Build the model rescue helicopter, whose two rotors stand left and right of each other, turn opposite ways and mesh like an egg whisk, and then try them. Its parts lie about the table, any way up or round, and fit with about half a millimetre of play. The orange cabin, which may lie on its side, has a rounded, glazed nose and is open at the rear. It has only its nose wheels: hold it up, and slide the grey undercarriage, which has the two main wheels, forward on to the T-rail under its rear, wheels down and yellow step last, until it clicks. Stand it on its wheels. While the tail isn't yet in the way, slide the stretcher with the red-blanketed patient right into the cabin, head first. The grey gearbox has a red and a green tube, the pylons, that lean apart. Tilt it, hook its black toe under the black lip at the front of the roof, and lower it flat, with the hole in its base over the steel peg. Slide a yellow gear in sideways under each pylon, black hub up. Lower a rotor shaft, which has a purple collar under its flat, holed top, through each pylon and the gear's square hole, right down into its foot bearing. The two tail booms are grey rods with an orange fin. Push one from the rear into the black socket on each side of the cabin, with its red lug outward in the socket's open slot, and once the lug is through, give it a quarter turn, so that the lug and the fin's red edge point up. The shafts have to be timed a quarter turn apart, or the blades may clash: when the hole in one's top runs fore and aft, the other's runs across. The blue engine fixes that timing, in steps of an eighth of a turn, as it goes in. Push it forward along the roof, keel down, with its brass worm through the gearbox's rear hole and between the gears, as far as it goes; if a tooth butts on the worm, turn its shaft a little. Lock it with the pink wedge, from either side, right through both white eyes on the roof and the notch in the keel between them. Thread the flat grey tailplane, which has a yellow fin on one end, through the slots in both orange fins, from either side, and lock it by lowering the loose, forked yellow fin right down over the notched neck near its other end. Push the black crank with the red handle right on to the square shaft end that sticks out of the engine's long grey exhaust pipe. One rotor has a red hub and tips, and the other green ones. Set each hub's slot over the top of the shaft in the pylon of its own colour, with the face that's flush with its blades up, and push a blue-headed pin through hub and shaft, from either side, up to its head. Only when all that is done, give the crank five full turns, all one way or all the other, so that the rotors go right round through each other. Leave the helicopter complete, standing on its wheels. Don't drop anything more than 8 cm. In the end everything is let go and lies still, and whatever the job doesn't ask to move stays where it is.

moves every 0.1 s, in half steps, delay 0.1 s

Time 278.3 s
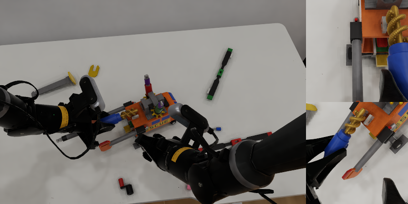C559 R497646307459575552574560470027 L476654327560573533545504411026

L510502503499500494490
L508502503499498494490
L508502499
L506500499
L504498500
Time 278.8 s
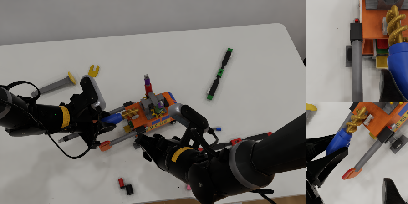C559 R497646307459575552574560470027 L477654328561572533546502411026

hold
hold
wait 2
L510500505
L517498510
L525498513
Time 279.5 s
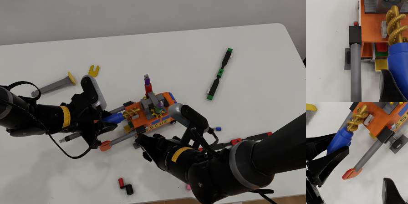C559 R497646307459575552574560470027 L479654329562571533545502411026

L525500513
L521502512
L515504510
L511504509
L515502510
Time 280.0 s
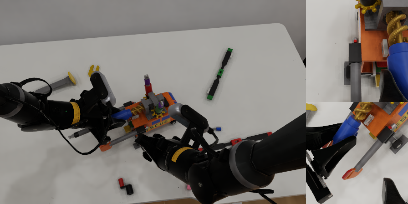C559 R497646307459575552574560470027 L483654331562571533545502411026

L515502510
L515500508
L511500507
L506500505
hold
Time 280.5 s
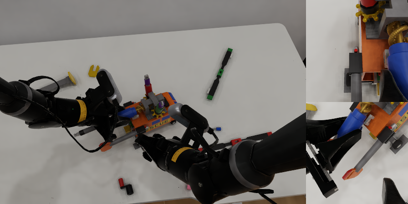C559 R497646307459575552574560470027 L486654332562571533545502411026

hold
hold
hold
L498500502
L498500500
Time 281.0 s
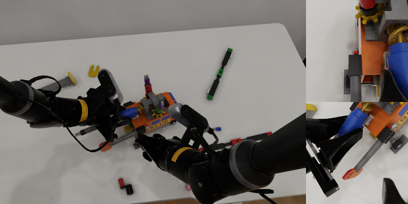C559 R497646307459575552574560470027 L486654332562571533545502411026

hold
hold
L498500498
hold
hold
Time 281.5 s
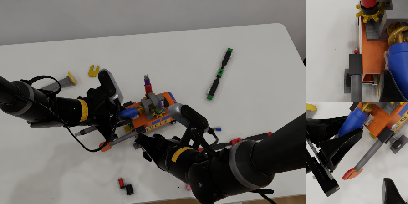C559 R497646307459575552574560470027 L486654332561572533546502411026

L500500498498500502490
hold
L502500500
L506500503
L512500505
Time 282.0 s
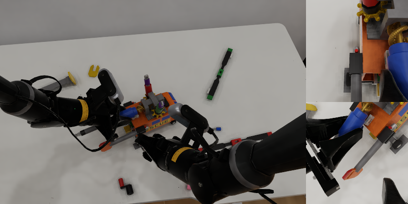C559 R497646307459575552574560470027 L486654332561572533547501412026

L515500508
L517500508
L519500508
L515500508
L514500505
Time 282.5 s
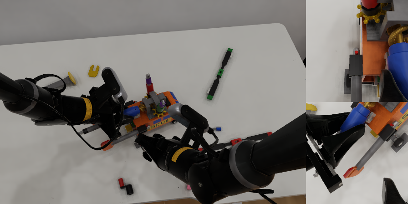C559 R497646307459575552574560470027 L488654334560573533547502412026

L510502503
L504504500
L504504500
L504504500
L504504500
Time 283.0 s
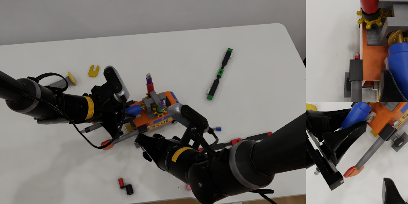C559 R497646307459575552574560470027 L489654334560573533546502411026

L502504498
hold
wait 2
L494500495
L488500495
L485498492
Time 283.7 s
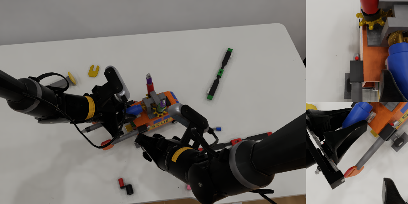C559 R497646307459575552574560470027 L489654334560573533546502411026

L485498492
L489498493
L490498495
L492498495
L490498495
L490500495
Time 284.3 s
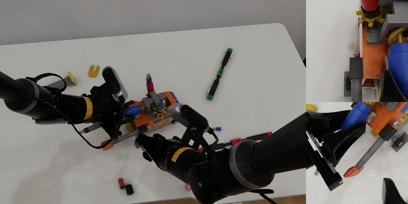C559 R497646307459575552574560470027 L488654333561572532546501411026

L492500497
L496498500
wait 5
L500500502
hold
L498500500
L502500502
L506502503
L510502505
L515502508
L519502510
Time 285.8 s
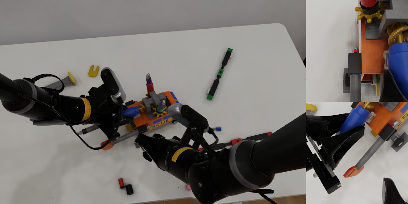C559 R497646307459575552574560470027 L488654333561573532545502411026

L521502510
L515502508
L512504505
L508504505
L508504505
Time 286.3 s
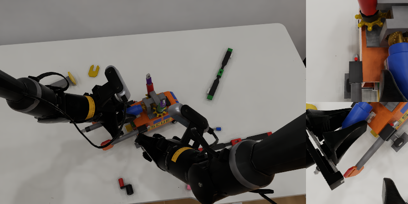C559 R497646307459575552574560470027 L489654334560573533546502411026

L508504503
L508504503
L506504503
L504504500
hold
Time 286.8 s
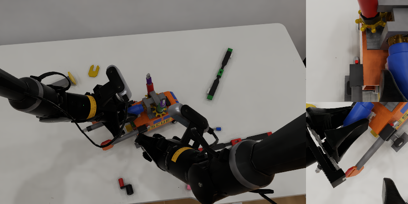C559 R497646307459575552574560470027 L490654334560573533546502411026

hold
hold
L506500503
L510500505
L514500505
L514500505
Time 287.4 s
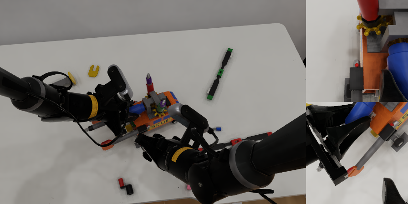C559 R497646307459575552574560470027 L491654335561572533546502411026

L512502505
L512502505
L512502505
L512502505
L508502505
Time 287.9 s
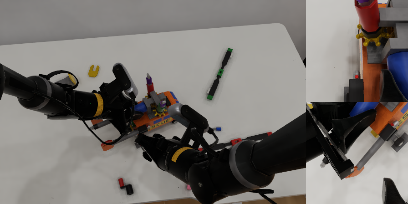C559 R497646307459575552574560470027 L494654336561572533546501411026

L504502502
hold
hold
hold
L506502503
L510502505
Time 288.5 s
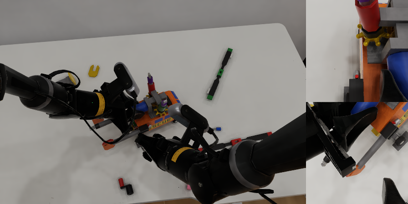C559 R497646307459575552574560470027 L495654337561572533546501411026

L508502503
hold
hold
hold
L500502498500500502514
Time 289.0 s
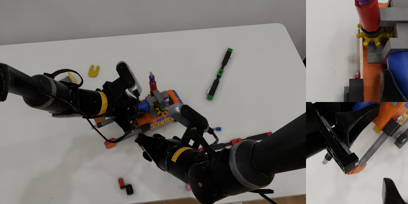C559 R497646307459575552574560470027 L495654337561572533546501411028

L500502498500500502510
L498502498500500502505
L494502501
L492502501
L492502501
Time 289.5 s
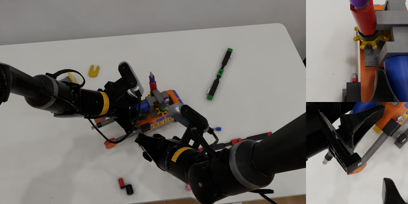C559 R497646307459575552574560470027 L496654337561572533546502411036

L481486494
L467468487
L458454478
L456446477
L471460485
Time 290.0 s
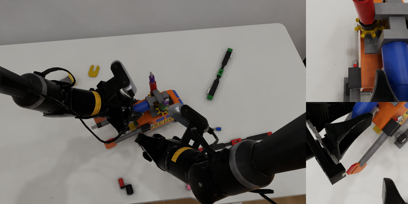C559 R497646307459575552574560470027 L489649335559574533547502412036

L489476491
L501486492
L505488492
L505488494
L504490496
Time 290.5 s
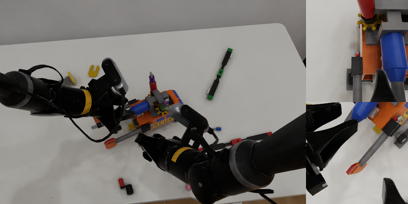C559 R497646307459575552574560470027 L488647334559573533547502412036

L502494498
hold
hold
hold
R511520489499498490500 L487494527508494505500
R520540478498496478500 L475490552515490510500
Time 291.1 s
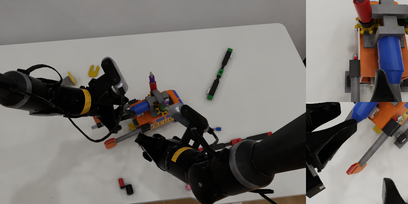C559 R497646307459575552574560471027 L488646334560573533546502411036

R533554469499496468500 L460490574521486514500
R540562464498496464500 L448492589524482519500
R538558464496496465500 L445498589522480520500
R538554464495494467500 L441506582518480522500
R538554462495494467500 L438512578516478524500
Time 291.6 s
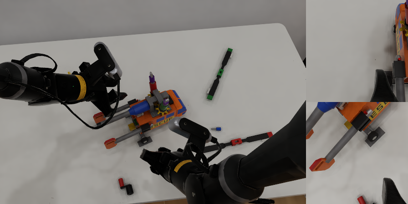C559 R505656301475582551586543473027 L480643348549572549553520418036

R540554460493494467500 L436514574513480526500
R543552458493494467500 L430514571511480525500
R545550456493494467500 L426514569509478525500
R545548454491494467500 L425516567507478525500
R545546454491492467500 L421518560503478526500
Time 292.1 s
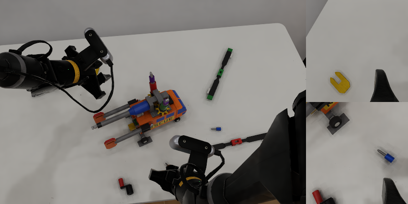C559 R514665294492587549594522476027 L468644363531572562558536427036

R547544455489492467500 L420518556501478526500
R547544453489492467500 L418520552499478526500
R532532465492496477500 L415522545497480528505
R516520478493498489500 L411524539493478527505
R505512486494500495500 L410526535489478527500
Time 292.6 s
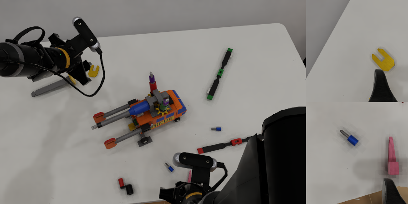C559 R522671288506589545598505479027 L452646373511575566559548436040

R503510488 L409530527483480524500
R503510490 L407534521479482524500
R501510490 L416536513476484520500
R501508492 L419546502467486513500
R501504494 L420554492459490510500
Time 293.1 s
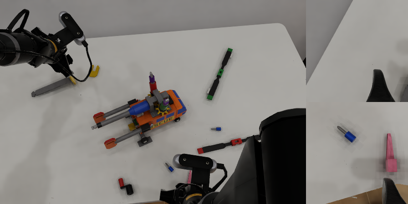C559 R522672287506590544598503479027 L433652380490582556559550436040

R500502496 L447546486465494504500
L468546479464500496505
L480546476461506490505
L500544476462516480500
L513540473463522472500
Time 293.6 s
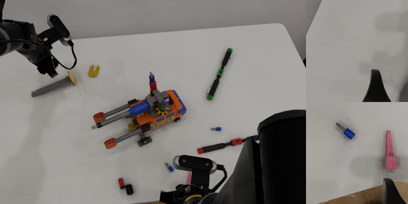C559 R522672287506590544598503479027 L426659378492592538559535427044

L527532477469526469500
L536524480475530465500
L540516482483530466500
L540512484487528469500
L537508488491526473500
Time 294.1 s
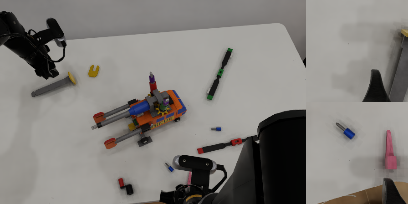C559 R522672287506590544598503479027 L430662376518595524549512414044

L529506489492518481500
L527508489494516481500
L527508489496516479500
L529510489498520478500
L529510489498518480500
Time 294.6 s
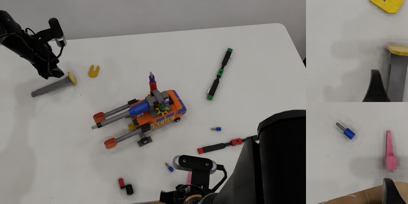C559 R522672287506590544598503479027 L434662376530593522542507410044

L521508490497512486500
L517506492497508490500
L513504491497506494500
L513504491495504493500
L513504491495504493500
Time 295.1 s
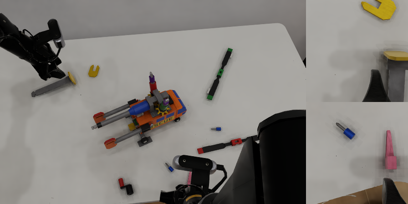C559 R522672287506590544598503479027 L435663375534592521539507408044

L513504491495504493500
L511504491496502496500
L507504495
L502502496
hold
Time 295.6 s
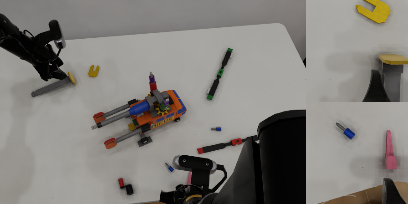C559 R522672287506590544598503479027 L436663374537591519538504408044

hold
hold
hold
hold
hold
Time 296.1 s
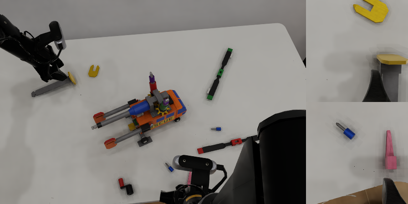C559 R522672287507590544598503479029 L436664374537591518538503408044

L500498504
R501514512502500500508 L500498504
R501524524502500498508 L500498504
R501526526502500498505 L500498504
R501524528502500500505 L500498504
R501520524502500500505 L500498504
R500516520
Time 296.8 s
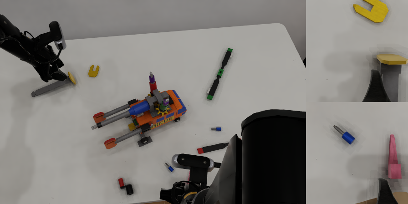C559 R523677290508590544598501480039 L436663374537591519538503408044

R499512514
R499510510
R499512508
R499514506
R499516506
